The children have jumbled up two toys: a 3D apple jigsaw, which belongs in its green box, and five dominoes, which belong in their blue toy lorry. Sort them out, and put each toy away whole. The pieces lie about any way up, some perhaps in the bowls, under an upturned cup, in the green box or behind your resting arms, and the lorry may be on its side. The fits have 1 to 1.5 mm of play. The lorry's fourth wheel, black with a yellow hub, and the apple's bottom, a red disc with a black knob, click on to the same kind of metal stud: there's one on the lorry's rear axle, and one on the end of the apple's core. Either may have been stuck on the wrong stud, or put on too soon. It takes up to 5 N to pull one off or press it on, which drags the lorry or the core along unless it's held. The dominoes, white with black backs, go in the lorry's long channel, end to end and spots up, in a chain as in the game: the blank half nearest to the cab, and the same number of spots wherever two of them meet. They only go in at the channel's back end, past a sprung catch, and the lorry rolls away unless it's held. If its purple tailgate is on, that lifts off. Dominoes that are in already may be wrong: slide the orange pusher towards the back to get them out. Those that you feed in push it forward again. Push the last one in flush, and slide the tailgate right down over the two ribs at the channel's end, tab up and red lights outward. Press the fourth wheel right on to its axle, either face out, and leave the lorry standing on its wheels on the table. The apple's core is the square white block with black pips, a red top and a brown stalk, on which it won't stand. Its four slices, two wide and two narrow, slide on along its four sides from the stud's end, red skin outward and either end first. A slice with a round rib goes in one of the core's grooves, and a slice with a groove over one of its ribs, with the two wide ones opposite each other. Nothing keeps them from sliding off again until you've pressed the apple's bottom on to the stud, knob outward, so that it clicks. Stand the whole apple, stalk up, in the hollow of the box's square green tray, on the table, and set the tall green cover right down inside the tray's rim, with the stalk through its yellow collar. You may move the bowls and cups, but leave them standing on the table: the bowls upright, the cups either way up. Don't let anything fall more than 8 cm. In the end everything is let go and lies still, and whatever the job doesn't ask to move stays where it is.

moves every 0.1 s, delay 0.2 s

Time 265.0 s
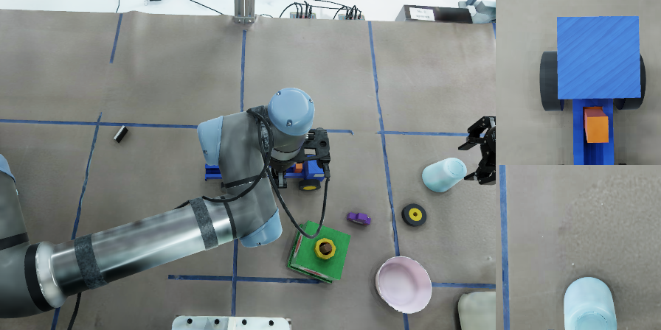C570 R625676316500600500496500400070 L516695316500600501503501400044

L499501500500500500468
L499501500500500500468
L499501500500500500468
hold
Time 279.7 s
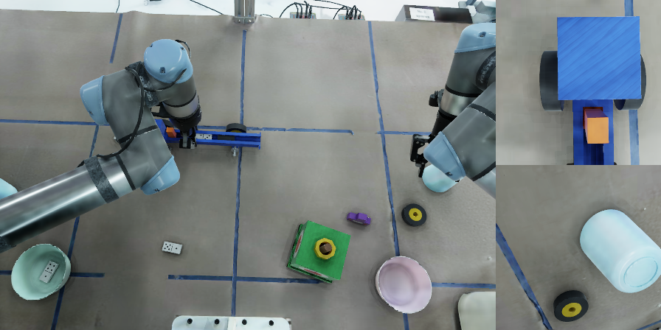C570 R608678307512584447595474481070 L463695339500600500504500600033

R487519489483477514500 L501501498
R488516490485480514500 L501501498
R489514491487483512500 L501501498
R490511492489486511500 L501501498
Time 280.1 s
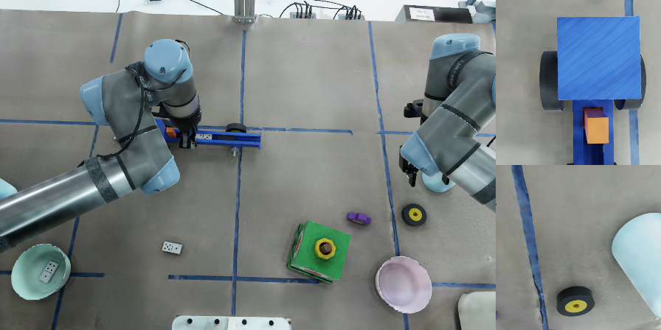C570 R605683305515577438599486506070 L463695339500600500504500600033

R492509493491489509500 L501501498
R494506495493492506500 L501501498
R496504496495495504500 L501501498
R497502498497497502500 L501501498
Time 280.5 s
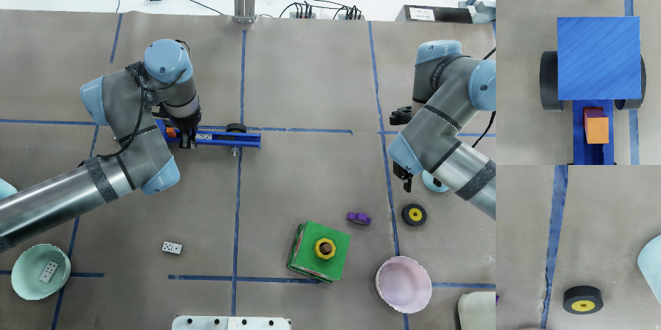C570 R602686303516572433598496519070 L463695339500600500504500600033

R498501498 L501501498
R498501499 L501501498
L501501498
L501501498
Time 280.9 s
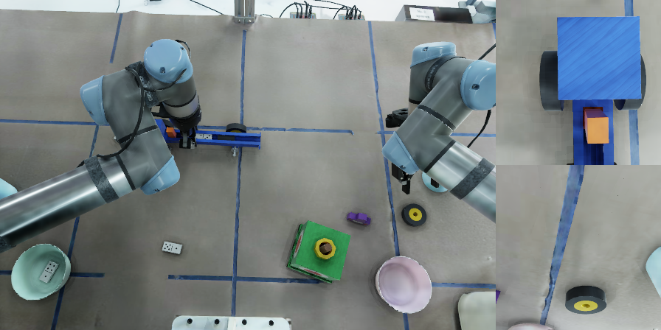C570 R602687302516571431597499522070 L463695339500600500504500600033

L501501498
L501501498
L501501498
L501501498
L501501498
R501504496 L501500498
R502509492 L501500498
R503513488 L501500498
R503515485 L501499498
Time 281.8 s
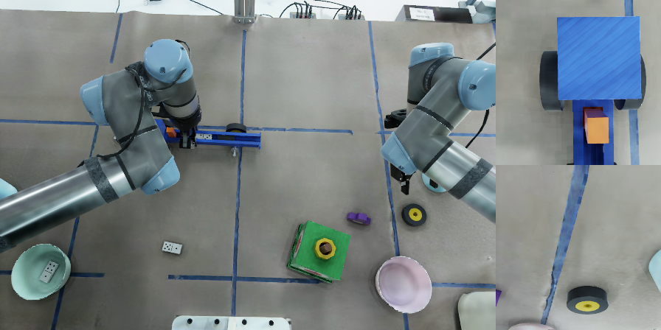C570 R601687302516571431597500523070 L463695340500600500504500600033

R503516484 L501499498
R503517484 L502499498
R503516485 L502499499
R503515486 L502498499
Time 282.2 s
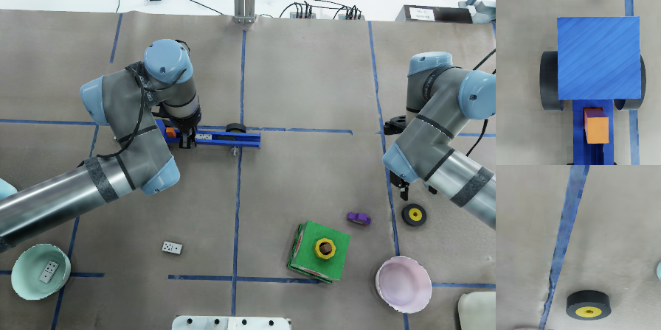C570 R602691299516571431597500522070 L462695339500600500504500600033

R503512489 L501498499
R503511490 L501498500
R503510490 L501498500
R502509491
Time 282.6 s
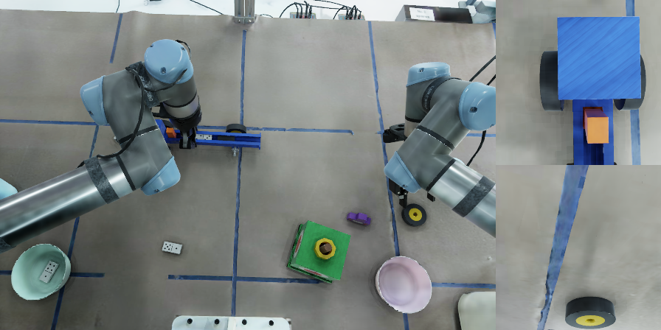C570 R603694296516571431597500522070 L463695339500600500504500600033

R502509491
R502508492
R502507492
R502507493 L500499501
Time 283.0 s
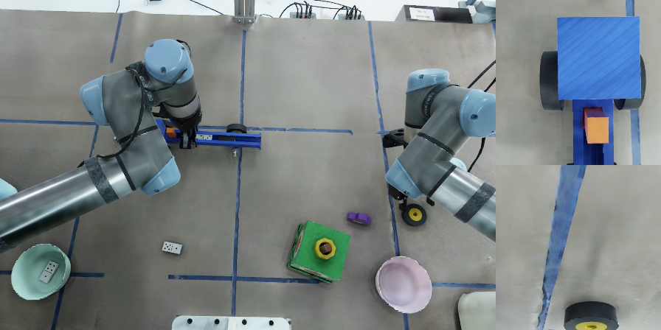C570 R603697293516571431597500522070 L463695339500600499504501600033

R502506494
R502505494
R501505495
R501504495
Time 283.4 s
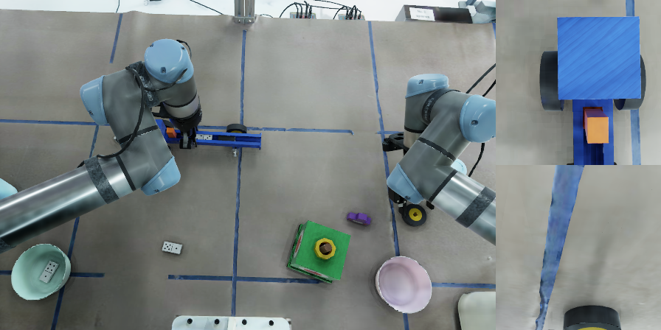C570 R603698292516571431597500522070 L463695339500600499504501600033

R501504496
R501504496
R501503497
R501503497 L500499500
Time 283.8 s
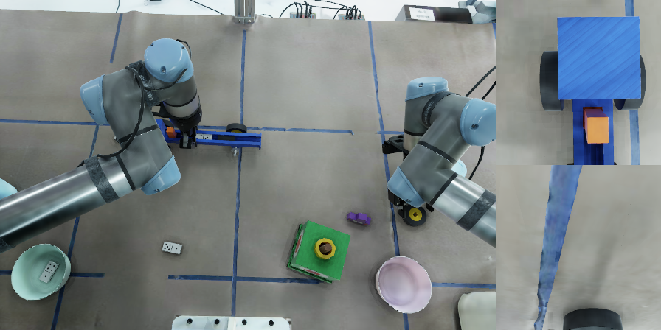C570 R604699291516571431597500522070 L463694339500600500504500600033

R501503497
R501503497
R501503497
R501502497
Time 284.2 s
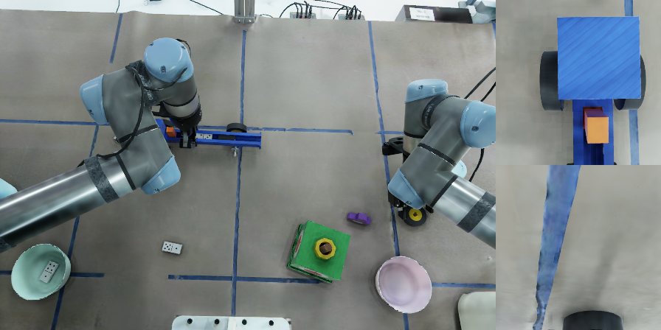C570 R604700290516571431597500522070 L463694339500600500504500600033

R501502497
R501502497
R501502497
R501502497
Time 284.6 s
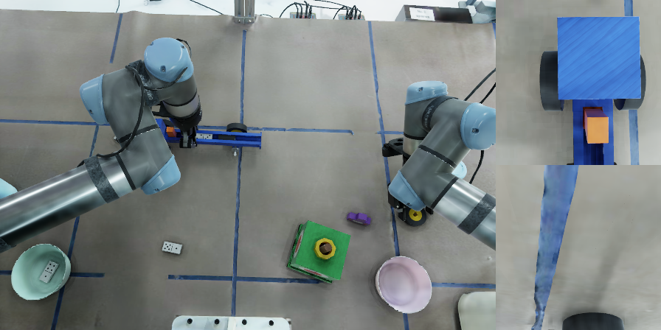C570 R604701289516571431597500522070 L463694339500600500504500600033

R501502498
hold
hold
hold
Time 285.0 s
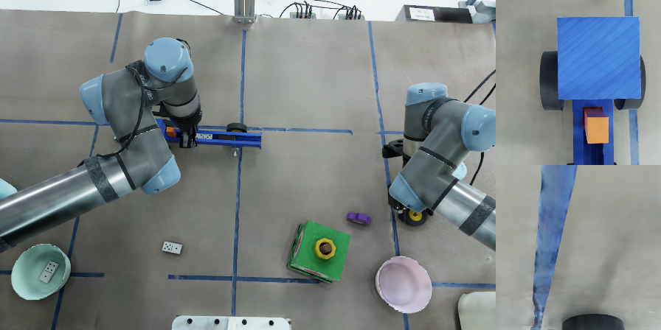C570 R604701289516571431597500522070 L463694339500600500504500600033

R500500500500500500460
R500500500500500500460
R500500500500500500460
hold
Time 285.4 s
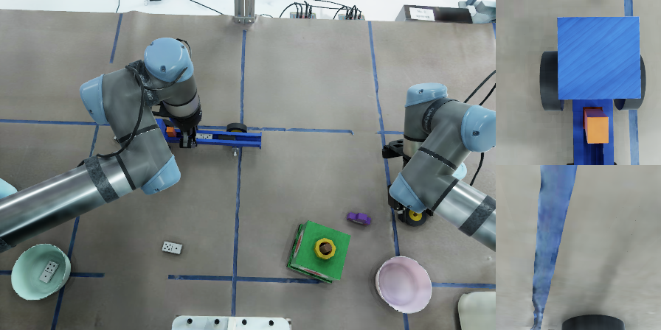C570 R604702289516571431597500523070 L463694339500600500504500600033

R500500500500500500460
R500500500500500500460
R500500500500500500460
R500500500500500500460
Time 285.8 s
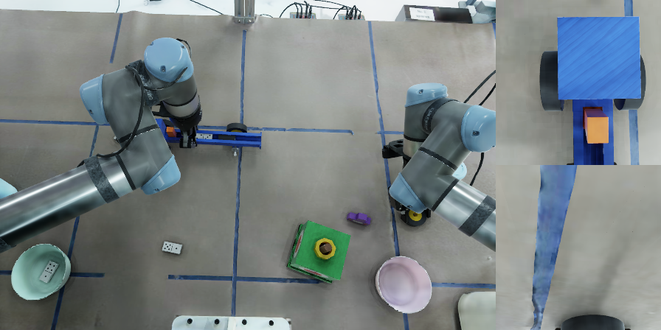C570 R604702289516571431597500523056 L463694339500600500504500600033

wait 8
R498483500
R497467501501499500490
R485456504505497498490
R475450509510495496490
R460449512515492494490
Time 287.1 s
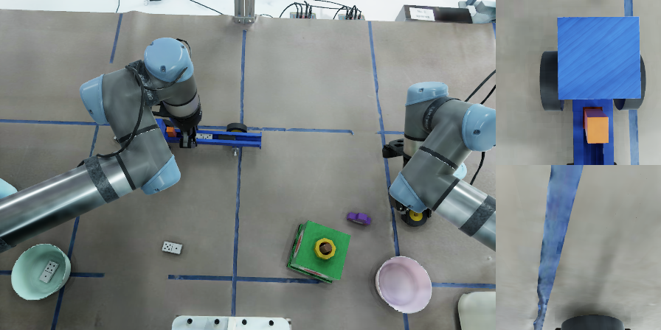C570 R603699288516571431597500523056 L463694339500600500504500600033

R448448516519490492490
R439447517521488491490
R434446518522488490490
R432446519523487489490
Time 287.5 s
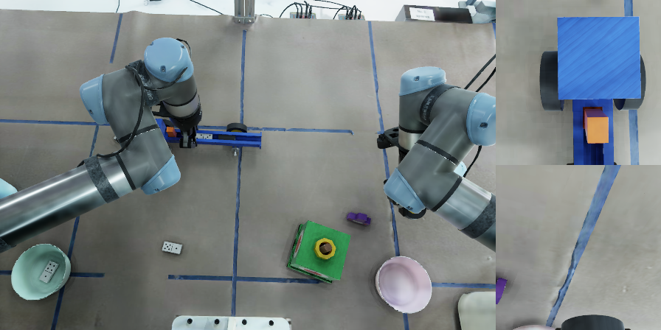C570 R595687291524576440596492528056 L463694339500600500504500600033

R431446519524487489490
R430445520524487489490
R447458515518490492490
R446458515518490492490
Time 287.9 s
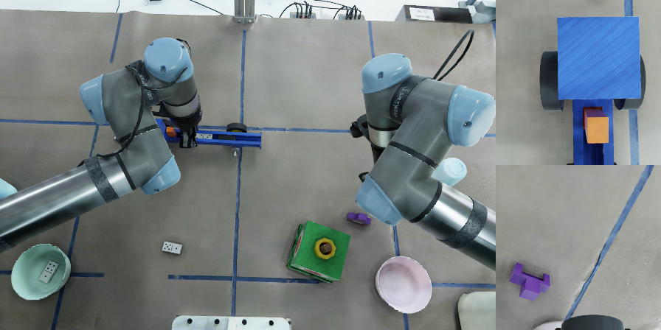C570 R580674296537583458591477535056 L463694339500600500504500600033

R462470511513493495490
R473479507509495496490
R484487504506497498490
R492493502503498499490
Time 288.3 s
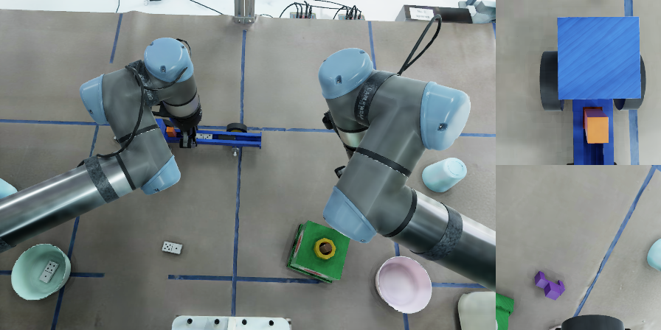C570 R567664300546585474586466538056 L463694339500600500504500600033

R496496501
R498498501
hold
hold
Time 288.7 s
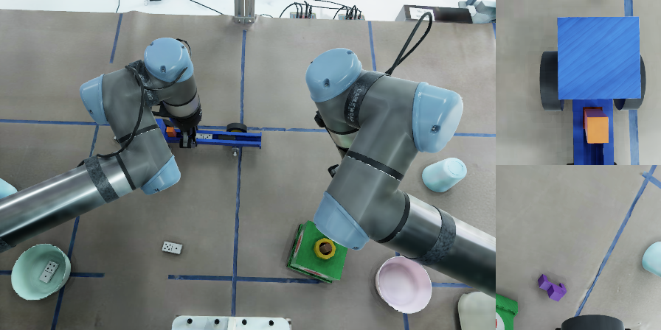C570 R564662300548585478584463539056 L463694339500600500504500600033

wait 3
R498503502501500500490
R492509508505499500490
R482518518511498500490
R468528529519496501490
R452537539527495503490
